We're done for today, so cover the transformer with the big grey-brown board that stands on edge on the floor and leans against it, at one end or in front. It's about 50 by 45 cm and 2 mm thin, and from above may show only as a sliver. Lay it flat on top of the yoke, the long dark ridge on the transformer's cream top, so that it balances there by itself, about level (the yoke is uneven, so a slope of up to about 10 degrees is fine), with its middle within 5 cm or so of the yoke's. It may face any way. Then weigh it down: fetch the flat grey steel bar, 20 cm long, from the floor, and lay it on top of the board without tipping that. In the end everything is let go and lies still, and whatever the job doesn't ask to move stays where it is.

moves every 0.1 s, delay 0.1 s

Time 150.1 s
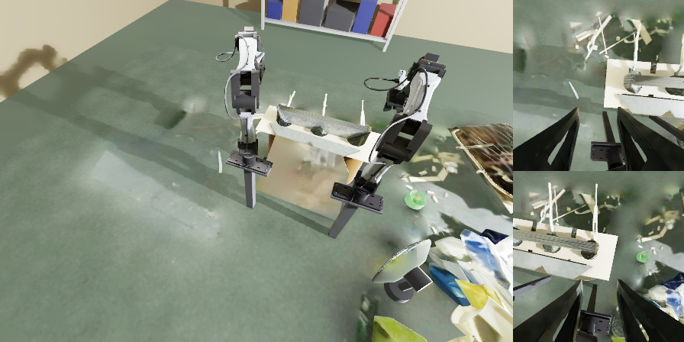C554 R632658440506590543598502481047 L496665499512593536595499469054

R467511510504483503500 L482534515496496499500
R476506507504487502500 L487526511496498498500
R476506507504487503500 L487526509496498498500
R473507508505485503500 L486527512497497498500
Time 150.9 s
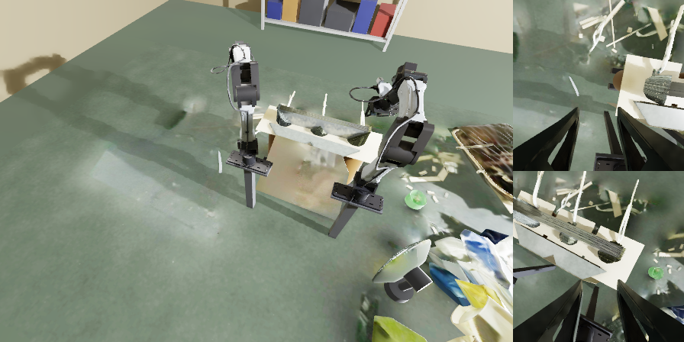C554 R618668444490589544599507507047 L486683506509595529597497476054

R467512507504483504500 L480536511496496499500
R475506504504487503500 L486529506496497498500
R474506504504487503500 L486528505497497498500
R471508505505485503500 L484529508498497499500
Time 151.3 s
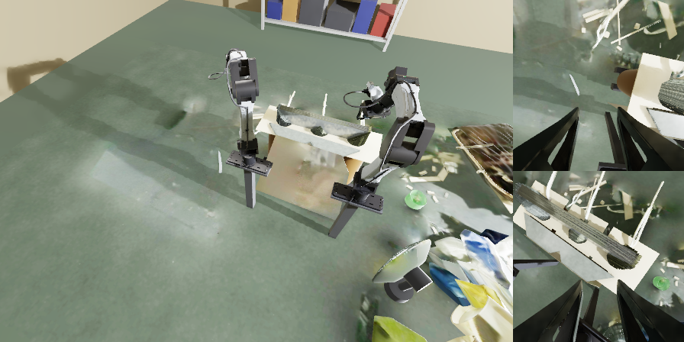C554 R611672446483588543597509521047 L481693509508596526598497480054

R466512505504483504500 L480537509497496499500
R474507502503487504500 L487529504496498498500
R474507502504487504500 L486529502497497499500
R471510504504485504500 L484530506498497499500
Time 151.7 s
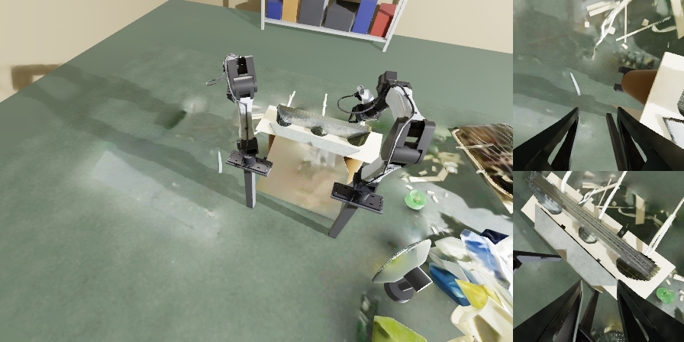C554 R603677447475587542594510534047 L476703512508597523599496483054

R466514503503482505500 L480538505497496499500
R474509502503487504500 L485530501496497499500
R474511501502487504500 L485529500497497499500
R470513501503485504500 L483531504499497500500
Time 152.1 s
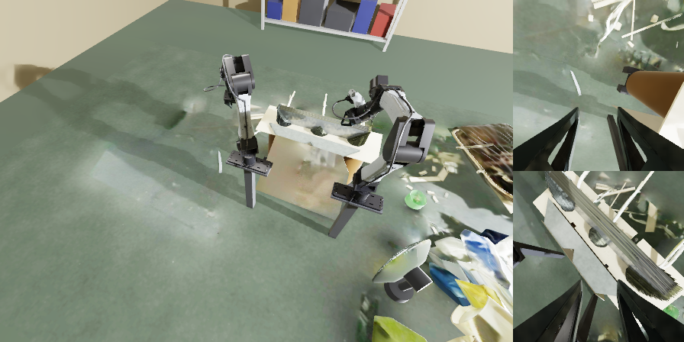C554 R595682448468586540587511547047 L470713514507597521599496487054

R465517501502483505500 L479540503497496499500
R474512499501487504500 L485532498496497499500
R474512499501487505500 L485530498497497499500
R471513500503485505500 L483531502499496500500
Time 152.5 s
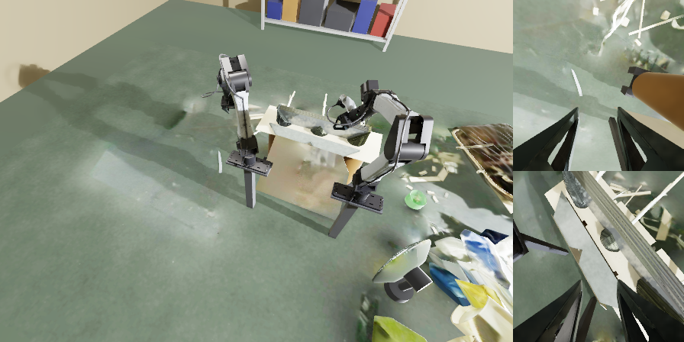C554 R588687448461584537581512558047 L466722515507598519599495490054

R465518498502482505500 L479539501498495500500
R473513496501487504500 L485532496497496500500
R473512496501487504500 L485531495497497500500
R471512497503485505500 L482532498498496500500
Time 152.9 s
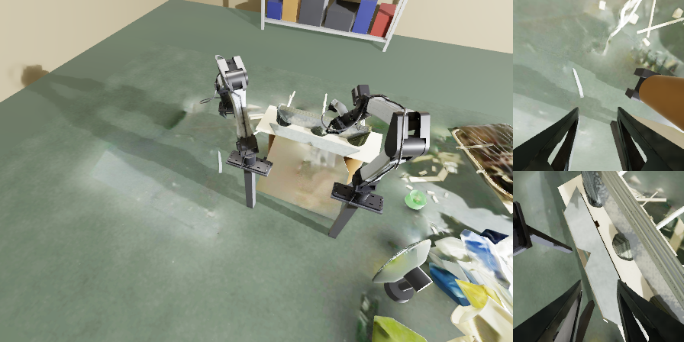C554 R581692448455583533572512568047 L461732516506598519600495494054

R466518496502483505500 L478540498498495500500
R474513495501487505500 L484531497498496500500
R473512494501487505500 L484528499499497501500
R471513494502485505500 L482530501500497501500
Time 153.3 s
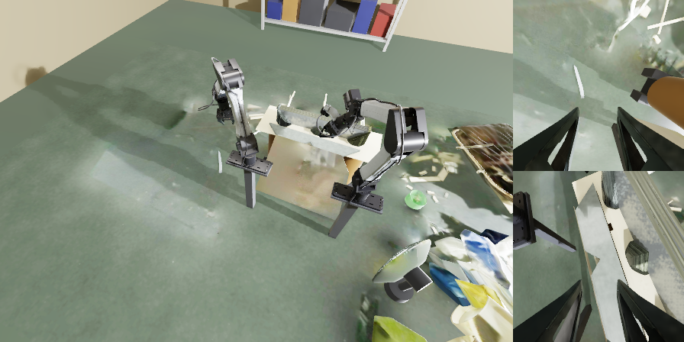C554 R573698448449581528562512578047 L456743515506598517600495497054

R465518492502482505500 L478539499499495501500
R474513492501487504500 L482529498499496501500
R479508493501489504500 L481526501500496502500
R481505495501491504500 L478527506502496503500
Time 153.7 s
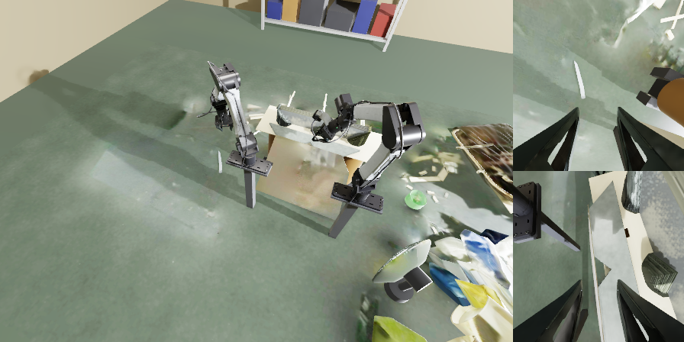C554 R566703447444580523551512585047 L453754513505599515600494501054

R479508495501490504500 L475537503501495502500
R484506494500492504500 L481528499500496501500
R489502495500494504500 L481528499500496502500
R492499497500496503500 L479529504502496503500
